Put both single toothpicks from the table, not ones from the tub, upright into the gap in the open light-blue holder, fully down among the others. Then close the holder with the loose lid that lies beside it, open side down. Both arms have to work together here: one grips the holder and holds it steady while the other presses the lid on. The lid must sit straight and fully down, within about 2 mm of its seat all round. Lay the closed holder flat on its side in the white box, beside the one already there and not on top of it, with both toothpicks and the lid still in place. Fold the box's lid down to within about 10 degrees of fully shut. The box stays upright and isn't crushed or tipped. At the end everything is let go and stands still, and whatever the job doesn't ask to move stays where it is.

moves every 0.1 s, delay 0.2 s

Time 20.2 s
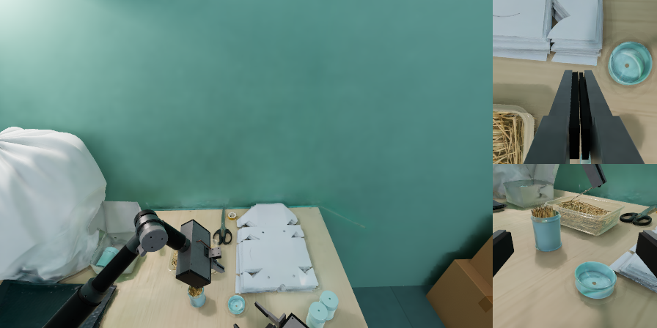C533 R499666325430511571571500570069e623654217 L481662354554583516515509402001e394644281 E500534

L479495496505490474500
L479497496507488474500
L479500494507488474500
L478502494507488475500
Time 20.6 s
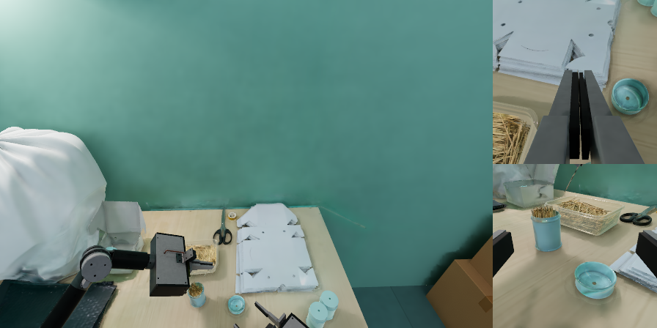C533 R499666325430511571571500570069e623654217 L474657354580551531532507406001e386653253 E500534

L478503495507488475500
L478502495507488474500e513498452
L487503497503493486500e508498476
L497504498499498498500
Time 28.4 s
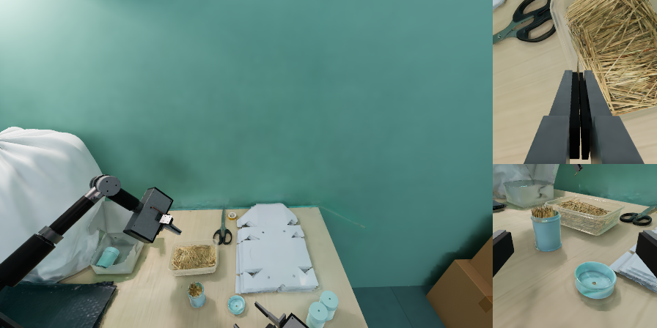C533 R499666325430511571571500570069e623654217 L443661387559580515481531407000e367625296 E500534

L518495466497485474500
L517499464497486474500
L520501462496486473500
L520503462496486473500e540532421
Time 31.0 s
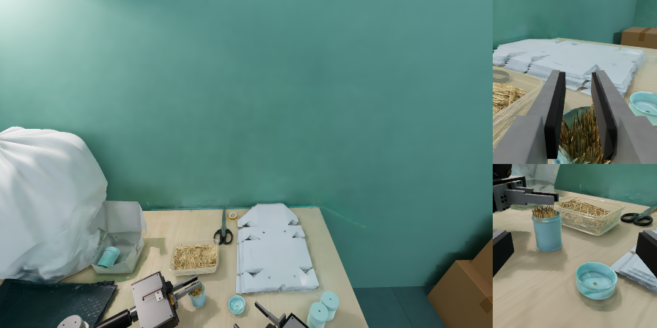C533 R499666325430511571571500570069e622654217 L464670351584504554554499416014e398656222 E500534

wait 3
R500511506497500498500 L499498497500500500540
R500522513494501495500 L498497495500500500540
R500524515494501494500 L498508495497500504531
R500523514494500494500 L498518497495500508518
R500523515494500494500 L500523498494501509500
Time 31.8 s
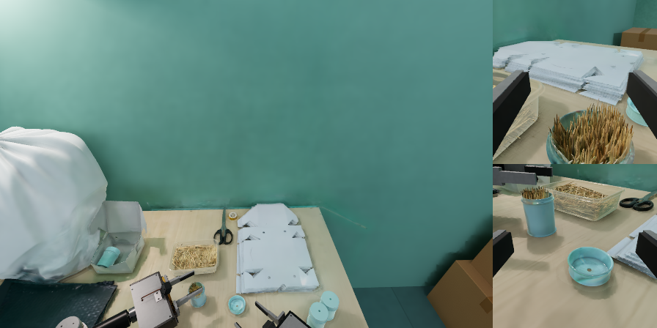C533 R500672329431518570572500570069e619654217 L463670350584505554554500416061e397656221 E500534

R500522515494501494500 L500525499494500510500
R500512509496501497500 L500525499494500511500
R499501502 L501525499493501510500
L501513500497500505500
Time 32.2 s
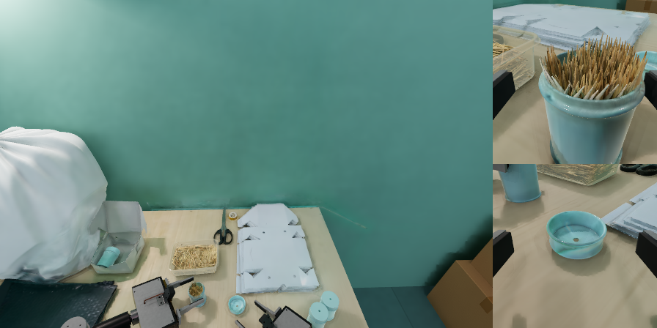C533 R500682334434531568572500570069e611656218 L463681349582522553554500416072e395656221 E500534

hold
hold
hold
hold
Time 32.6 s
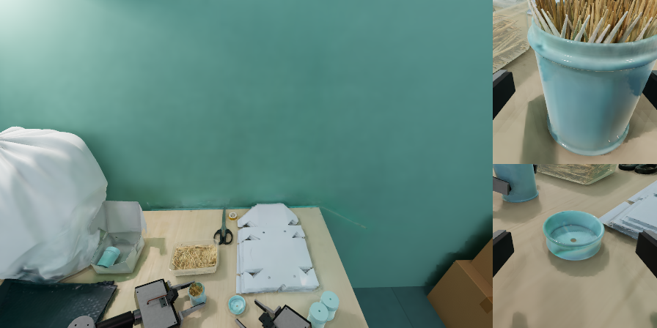C533 R500682335434531568572500569069e610656218 L463685349580530552554500416072e394656221 E500534

R493506507 L502499498500500500460
R486512514501499500500 L504499496499500500460
R485510515e495503524 L503500497500500500460
R487508514 L501500499500500500460
R489505510 L500499500500500500460
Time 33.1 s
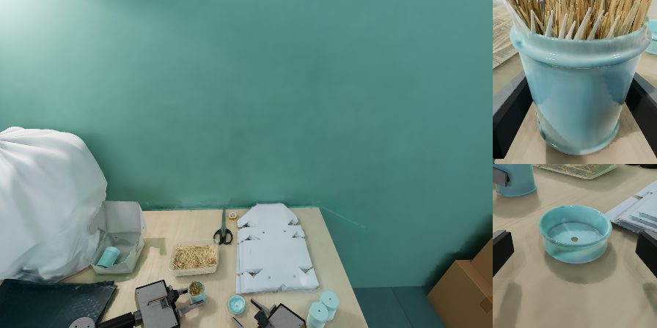C533 R496686338434531568572500570069e609657223 L463686348580531551554500416047e394656221 E500534

R492503508
R496501504
hold
R500499500500499500460
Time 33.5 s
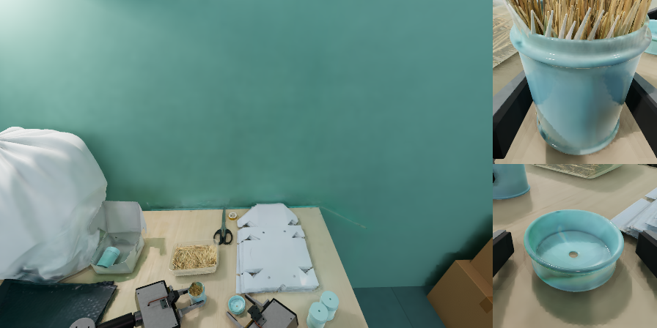C533 R492688342433530568572500570069e606657228 L463686348580531551554500416047e394656221 E500534

R500500500500499500460
R500500501500500500460
R500499500500500500460e497500498
R500500500500500500460
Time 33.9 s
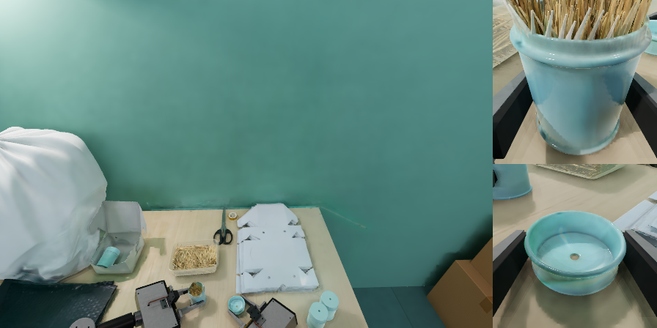C533 R492688342433530568571500570049e607657229 L463686348580531551554500416047e394656221 E500534

hold
hold
hold
hold
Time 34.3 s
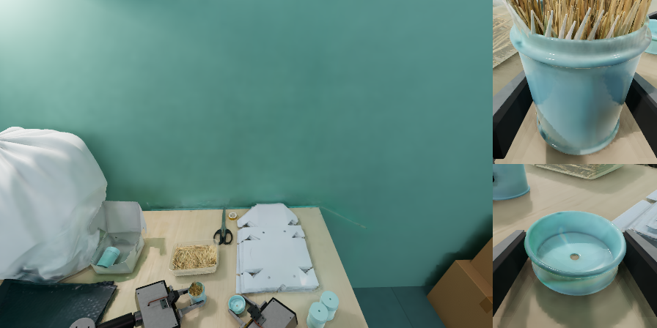C533 R492688343433530568571500570049e606657228 L463686348580531551554500416047e394656221 E500534

R499478500 L500480500
R499458500 L500460500
R496455502488502513490 L501454504500502499490
R495461504476502524490 L502455509500503497490
R494462505474502527490 L503456517500506494490
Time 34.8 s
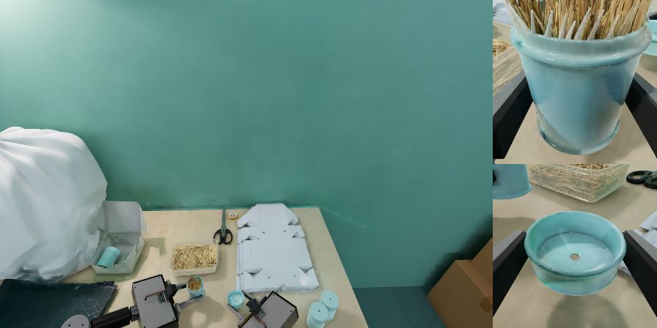C533 R491678342432531566571505570049e601657225 L464675348581530551553499415046e394656222 E500534

R493461506473502528490 L504458522500509491490
R492462506473502529490 L503459526500510491490
R493462506473503529490 L504460527500510491490
R492463505473502528490 L501476517500505495490
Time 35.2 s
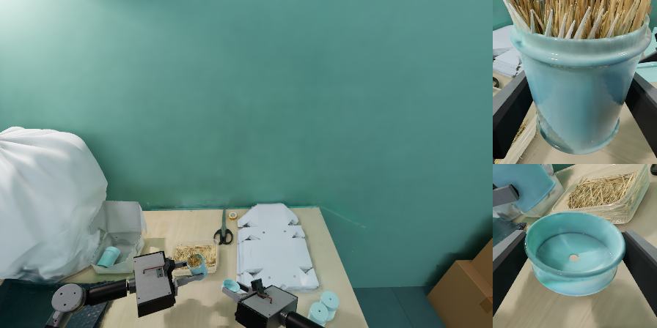C533 R488662343421526556558561554049e593657225 L466656354589521541543493410046e390656236 E500534

R492462506473502529490 L499493505
R489466508473502529490
R486469510473502528490
R485474509469498523490e483496519
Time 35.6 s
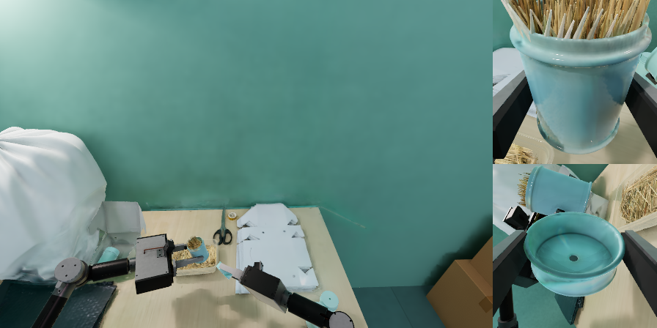C533 R484646346414512550523596518049e581655227 L467648360592516535536490407046e387655247 E500534

R485480509466494518490e494499532
R485483511466492516490
R482483512466492517490
R480484514466492517490
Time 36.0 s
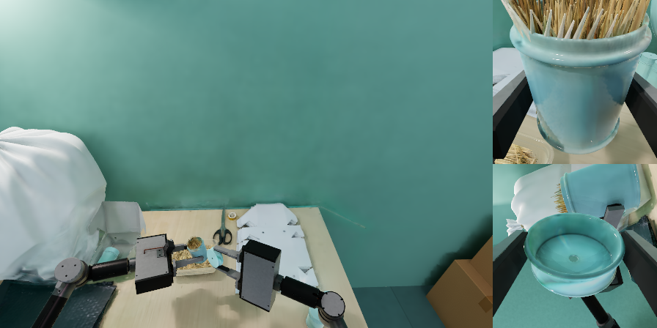C533 R478637349409506541491594466049e573653235 L467648360592516535536490407046e387655247 E500534

R479485513466492517490e496493539
R479485513466492517490e501494538
R480489513466491516490
R480487513466491516490
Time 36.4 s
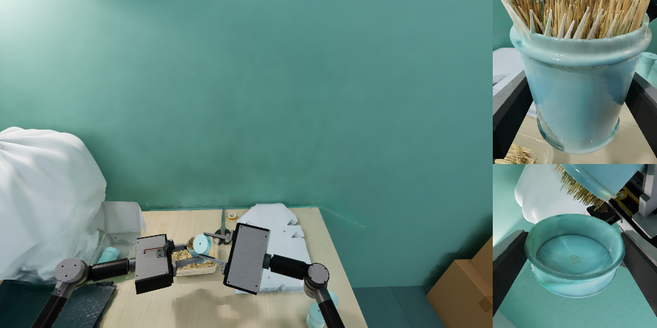C533 R469631354404500527478557421049e566650250 L467648360592516535536490407046e387655247 E500534

R479486513466492517490
R487497509478495511490e500494518
R495508503491497505490e512501512
R501516501497499501490
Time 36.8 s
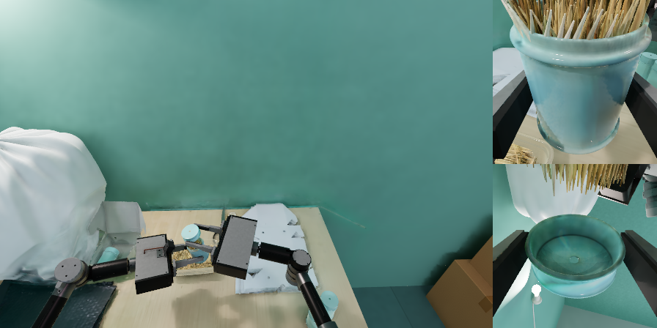C533 R461627359402488518481506402049e561645261 L467648360592516535537490407046e387655247 E500534

R503516500
R502509500
Re506501502
Re506501502
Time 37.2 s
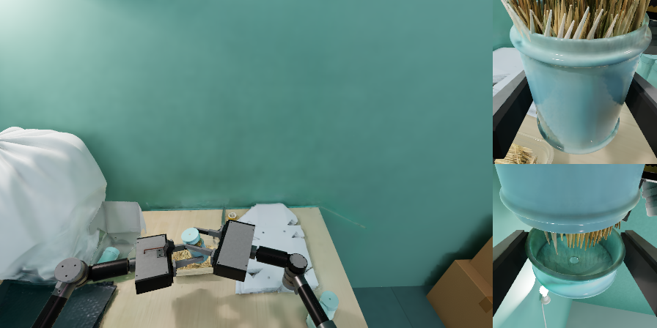C533 R461633360402487517483500401049e564646263 L467648360592516535536490407046e387655247 E500534

hold
hold
hold
R501501501
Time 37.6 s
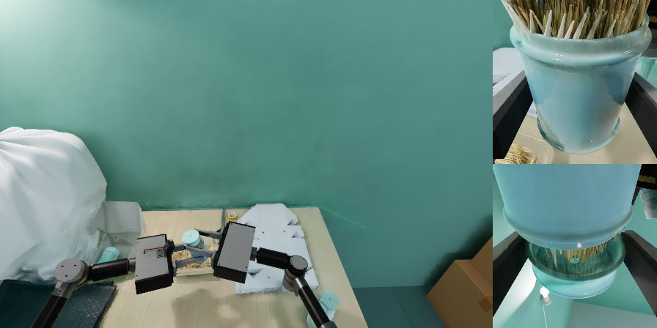C533 R461634360402487517483500401049e565646263 L467648360592516535536490407046e387655247 E500534

R503504503
R502502502
Re506501503
Re506501503
hold
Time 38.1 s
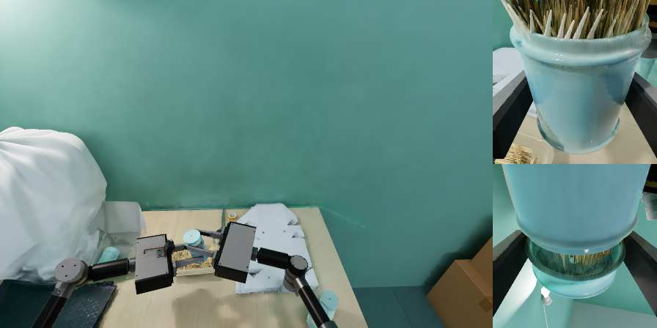C533 R461634360402486517483500401049e566646264 L467648360592516535536490407046e387655247 E500534

hold
hold
R500504500
R501509500
R501505500500500500516
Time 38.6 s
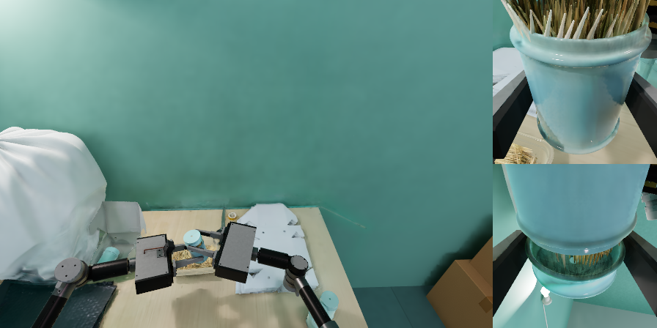C533 R461635360402486517483500401049e567647264 L467648360592516535536490407046e387655247 E500534

R501500500500500500516e505501502
R500500500500500500507e505501502
hold
hold
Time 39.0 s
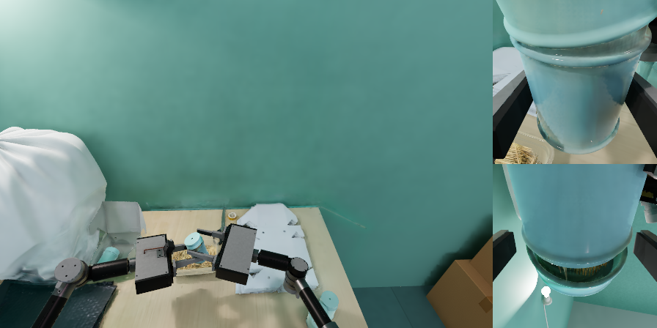C533 R462637360402486517483500401065e568647265 L467648360592516535537490407046e387655247 E500534

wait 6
R497491501498500491500
R495482501496500483500
R495478500498499481500
R495479501498499480500e523489539
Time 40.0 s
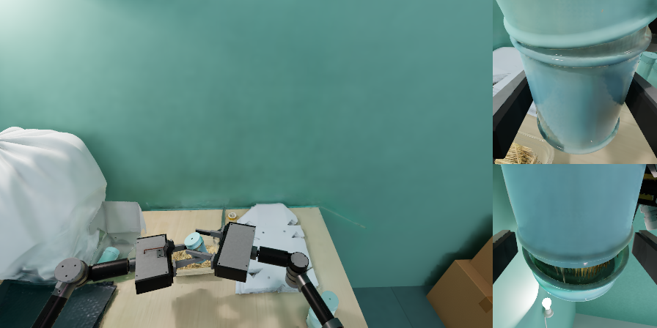C533 R461635360402497517483498401064e571647267 L467648360592516535537490407046e387655247 E500534

R496487502500500489460e515491527
R496497502502500498460
R495503500500500500480
R495502501500500500490
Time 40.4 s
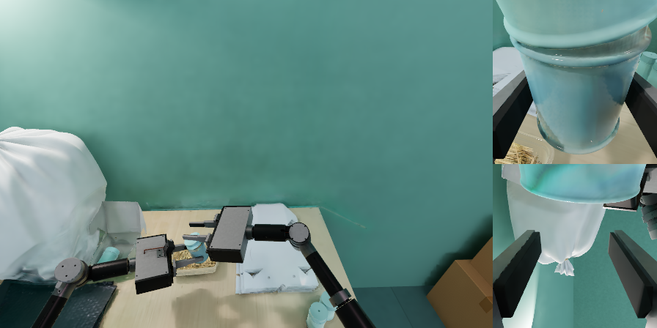C533 R459628361403517517483499401032e578644278 L467648360592516535537490407046e387655247 E500534

R498507500
R502513500e508502500
R502512499e510502501
R502511499
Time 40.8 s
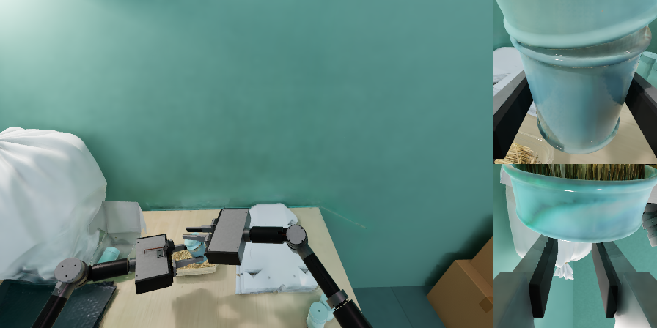C533 R457630361403517517483499401019e577644278 L467648360592516535537490407046e387655247 E500534

R502509500
R502509500
R501505500
hold
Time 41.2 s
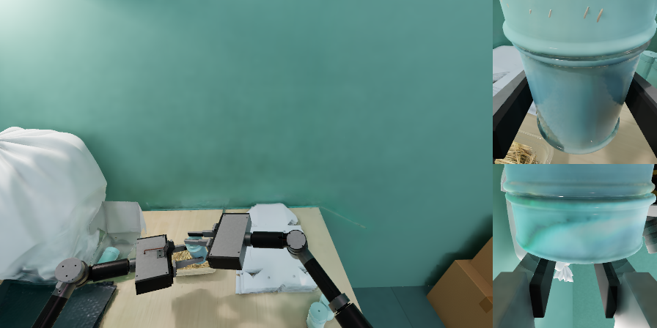C533 R458634361403517516483499401018e580645278 L467649360592516535536490407046e387655247 E500534

hold
hold
R504490500500500500540
R506479499500500500540
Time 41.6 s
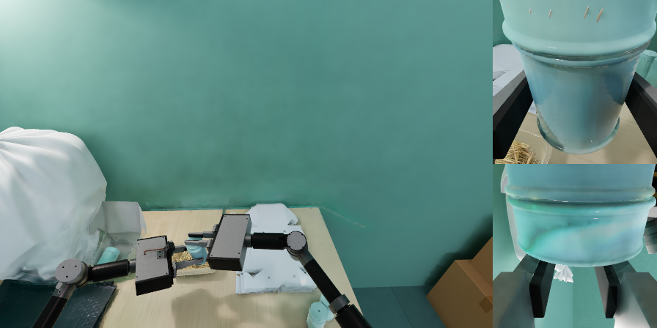C533 R458635361403517516483499401018e580645277 L467649360592516534536489407046e387655247 E500534

R518481497500500500525 L485505503502501502490
R529482495500500500512 L470511506503503504490
R519491499 L466507506509512514490
R505498500 L468500506517520523490
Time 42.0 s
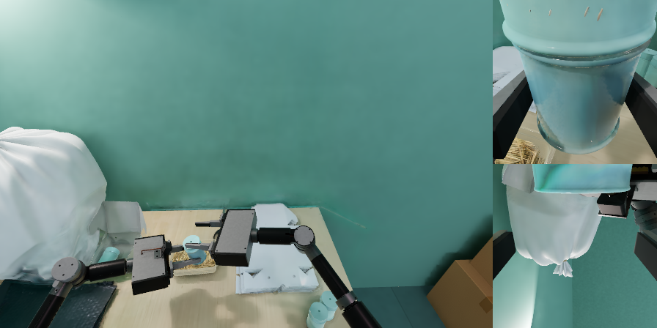C533 R464629360403517516483499401068e583646278 L463650360593517533535492406046e383653250 E500534

L467494509519521524490
L467494508518522524490
L467494508518522525490
L467494508519522525490
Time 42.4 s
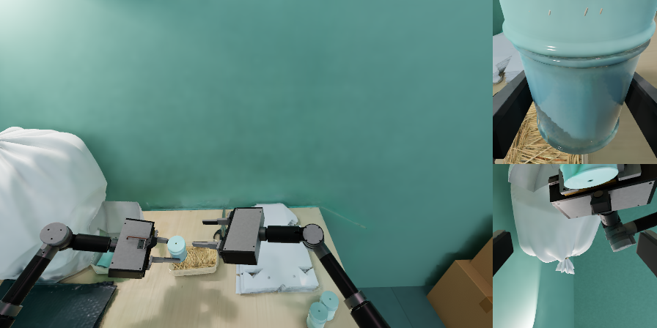C533 R467627360403517517483499401069e586646278 L449651362590541513504522403046e367643267 E500534

L467494508519522524490
L468494508518522525490
L468495507518522525490
L468494507518522524490
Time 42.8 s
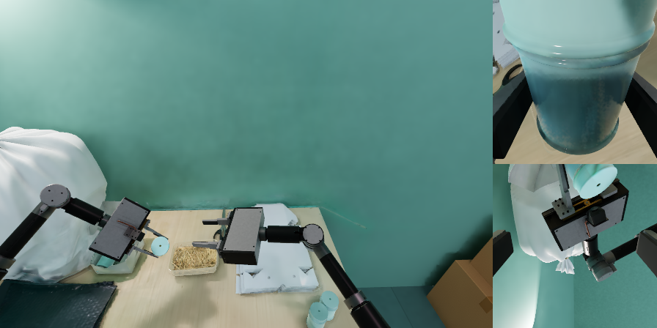C533 R467627360403517517483499401069e586646278 L435650364570571501459541419046e356627284 E500534

L468495508518522524490
L469497508518522524490
L471500509518522525490
L472502510518522525490
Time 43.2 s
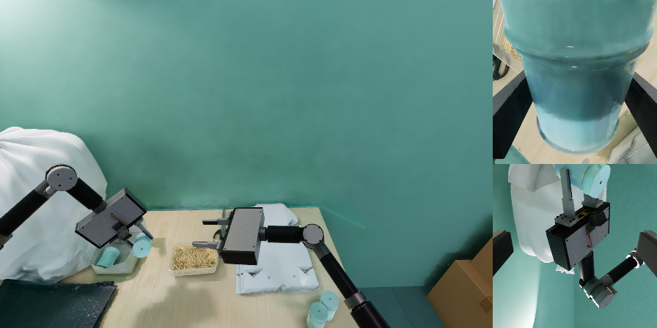C533 R467627360403517517483499401069e586646278 L420649368539592505421537452046e349615293 E500534

L468509515514517519490
L462517521510512513490
L462525526507509510490
L466531528505507509490
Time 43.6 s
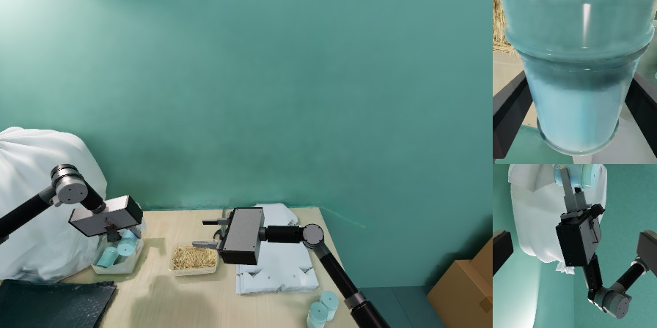C533 R467627360403517517483499401069e586646278 L407651374512597521402516485046e344608294 E500534

L468533529505506508490
L468534529506507508490
L481520515503504505490
L495504501
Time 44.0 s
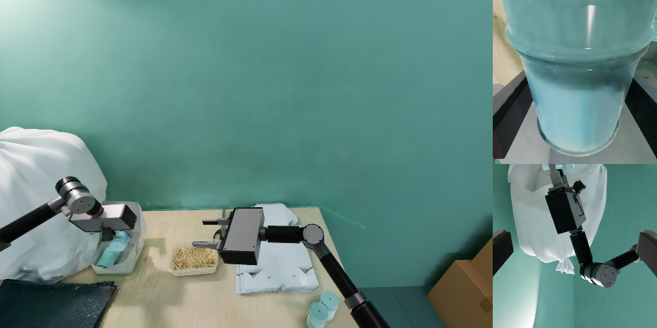C533 R467627360403517517483499401069e586646278 L392664388503595531400503498046e342608292 E500534

hold
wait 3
L503512502
L506524505
L505526504
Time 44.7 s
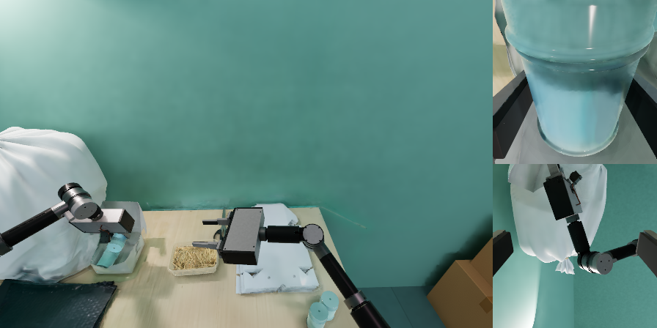C533 R467627360403517517483499401069e586646278 L389668390500595532400500500046e342609291 E500534

L503524504
L501521502499499500506
L501518500
L501517500
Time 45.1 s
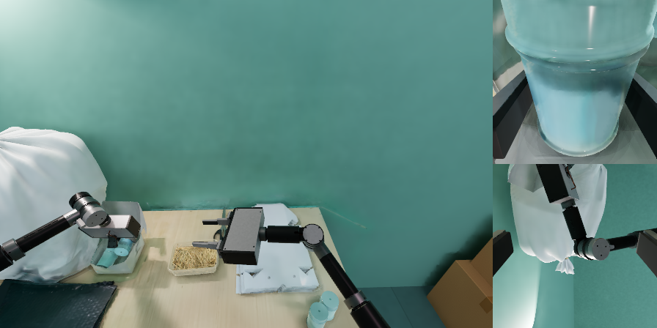C533 R467627360403517517483499401069e586646278 L390678392500595532400500500046e345612291 E500534

L500516499
L500509499500500500514
L500502500
L500500500500501500493
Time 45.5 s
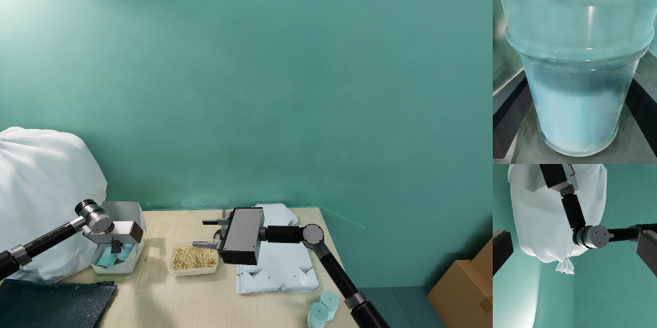C533 R467627360403517517483499401069e586646278 L390685392500595531400500499052e346615291 E500534

L500500500500501500490
hold
hold
hold
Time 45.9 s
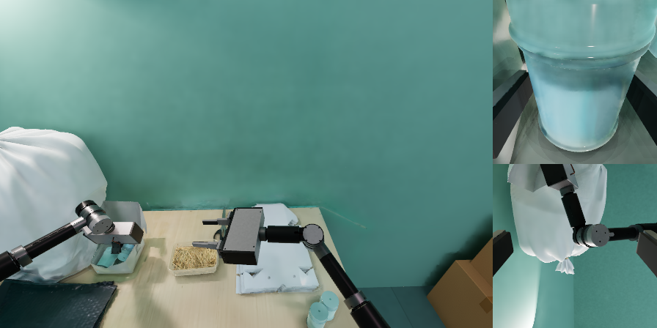C533 R467627360403517517483499401069e586646278 L390685392500595531400500500051e346615291 E500534

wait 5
L500485500
L500471500
L500461501
L497455500
L497451508500499500460
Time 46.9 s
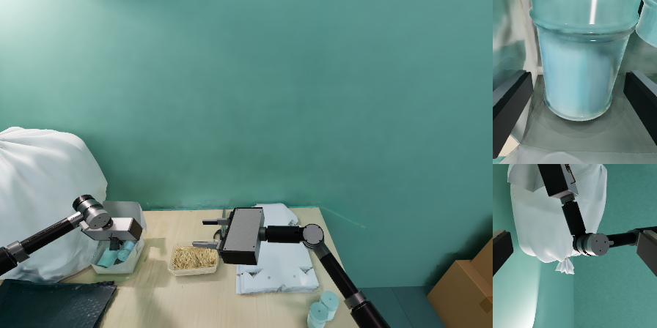C533 R467627360403517517483499401069e586646278 L391678392500595531400500500051e345612292 E500534

L499449516500499500460
L502447522501500499476
L502449525501500499486
L502453530
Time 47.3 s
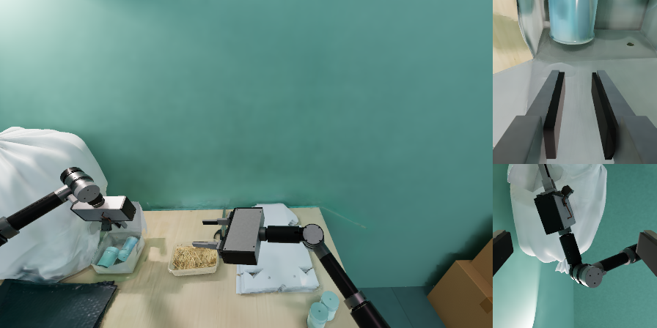C533 R467627360403517517483499401069e586646278 L390657395500595530400500499007e345604298 E500534

L502456533
L502481541
L502505549
L502521544
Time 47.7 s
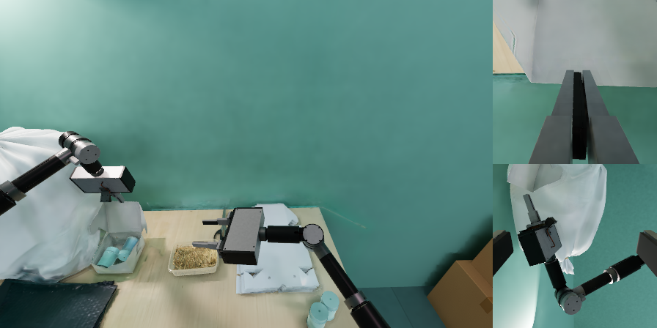C533 R467627360403517517483499401069e586646278 L390640409500595531400501499000e352594309 E500534

L502526540
L501530507
L502530477e480516483
L499520482e482508487
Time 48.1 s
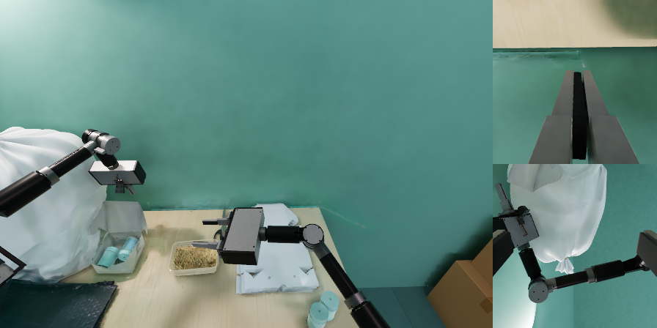C533 R467627360403517517483499402069e586646278 L391649426501595531400501500000e363591318 E500534

L496506495
hold
hold
hold
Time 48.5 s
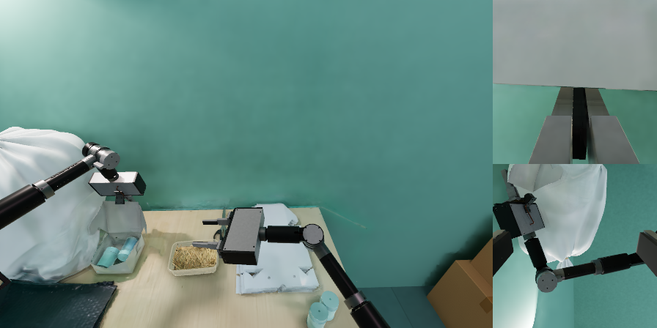C533 R467627360403517517483499401069e586646278 L390656420500595530400501499000e358594314 E500534

hold
L500493485
L501485469
L499486465
L497489464
L498492463
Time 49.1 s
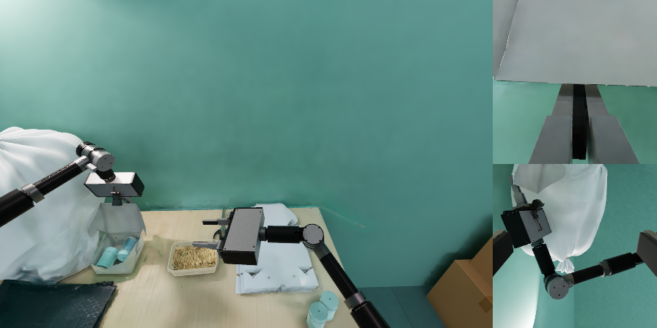C533 R467627360403517517483499401069e586646278 L391651412501595531400501500000e353595310 E500534

L498497463
L498504463
L499509463
L499516464
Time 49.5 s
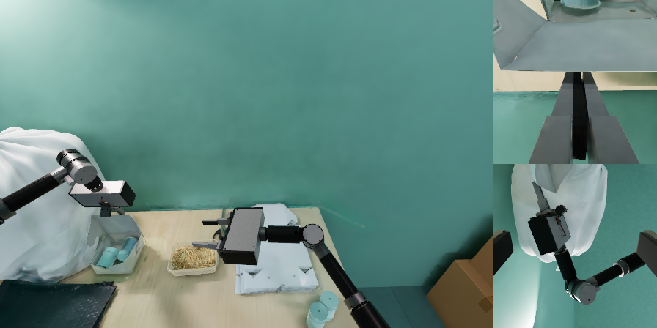C533 R467627360403517517483499401069e586646278 L391649396501595531400501500000e343598300 E500534

L499521467
L498527471
L499530474
L499530480
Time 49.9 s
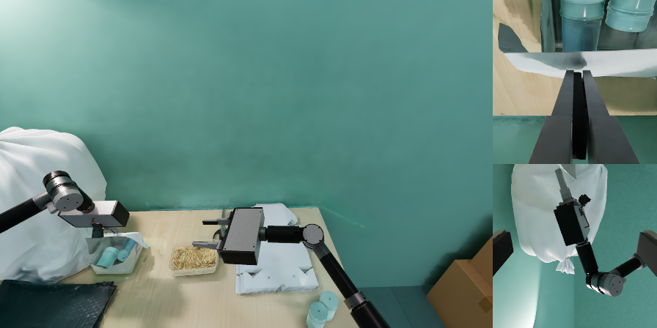C533 R467627360403517517483499401069e586646278 L391656382501595531400501499000e336601290 E500534

L499529486
L499524491
L500520494
L500511497e498499498
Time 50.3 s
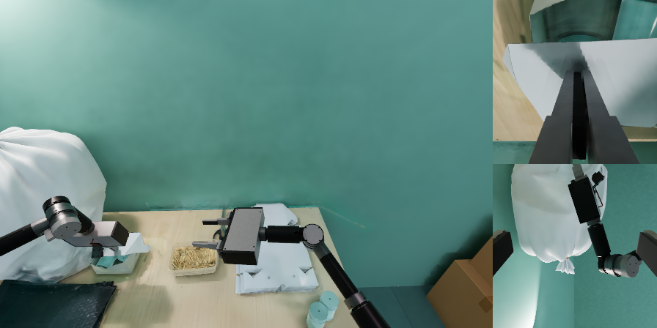C533 R467627360403517517483499401069e586646278 L391668375501595531400501499000e333606284 E500534

L500503498e498496501
hold
hold
L500481496500500500540
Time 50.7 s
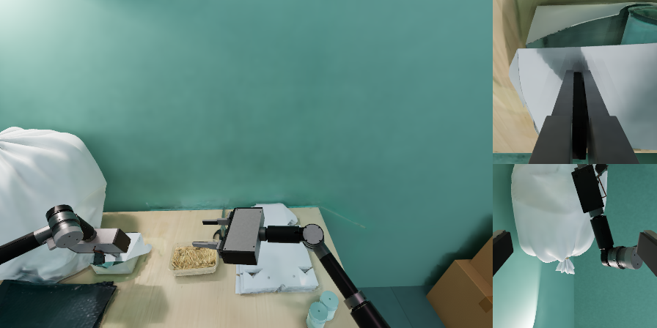C533 R467627360403517517483499401069e586646278 L391672373501595531400501500000e332606282 E500534

L500462491500500500540
L500455491501500500517
L500456489
L500475494
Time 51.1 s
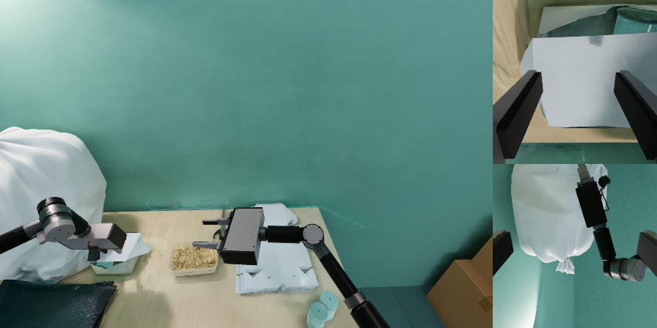C533 R467627360403517517483499401069e586646278 L391662371501595530400501500040e331603283 E500534

L500494500
hold
hold
hold
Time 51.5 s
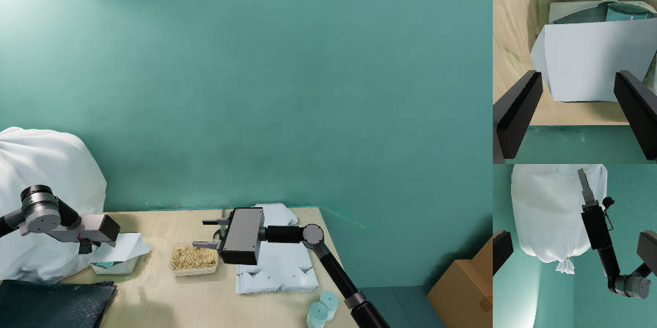C533 R467627360403517517483499401069e586646278 L391653369501595532400501500040e329599283 E500534

hold
hold
hold
hold
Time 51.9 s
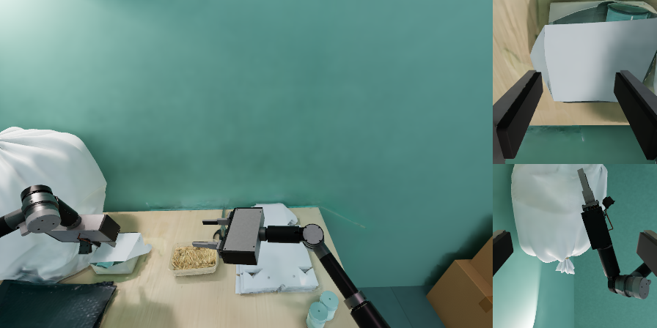C533 R467627360403517517483499401069e586646278 L391653369501595532400501500040e329599283 E500534

hold
hold
hold
hold
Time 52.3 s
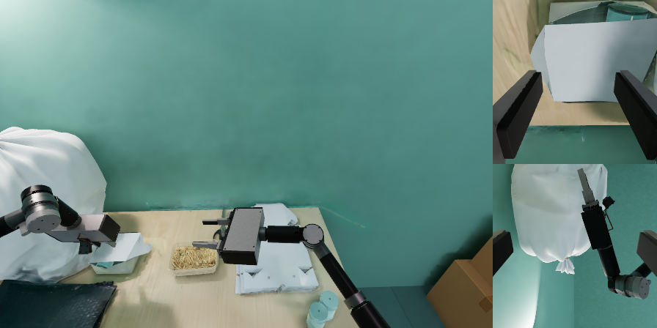C533 R467627360403517517483499401069e586646278 L391653369501595532400501500040e329599283 E500534

hold
hold
